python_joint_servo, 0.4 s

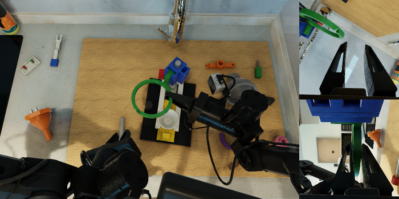R joints 35 123 -74 -56 46 70, 411 70 163, 18 98 -1, 0 -1 -100, 10. L joints -67 82 -47 4 65 108, 288 154 192, 76 4 -65, -42 80 -43, 19. Camera 194 62 706, 34 10 -93, 27 -96 0
right.servo_j([0.604, 2.149, -1.295, -0.982, 0.804, 1.228])
right.gripper.move(0.010)
left.servo_j([-1.177, 1.423, -0.812, 0.069, 1.130, 1.888])
left.gripper.move(0.019)

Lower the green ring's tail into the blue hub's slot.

right.servo_j([0.602, 2.151, -1.298, -0.978, 0.812, 1.226])
right.gripper.move(0.027)
left.gripper.move(0.020)
